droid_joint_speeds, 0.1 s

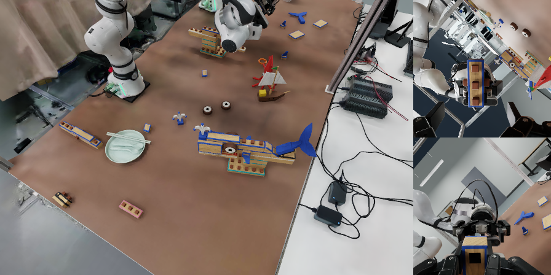R joints 3 25 31 -116 107 120 -101, 483 16 314, -1 100 -1, 71 1 -70, 32. L joints -42 16 23 -131 -109 95 -80, 470 106 295, 0 -100 0, 71 0 -71, 86. Camera 838 -1160 901, -28 50 -82, 88 48 -1

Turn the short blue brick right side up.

[-0.01, 0.00, 0.01, 0.00, 0.00, 0.00, 0.00, 1.00, 0.00, 0.00, 0.00, 0.00, 0.00, 0.00, 0.00, 0.02]
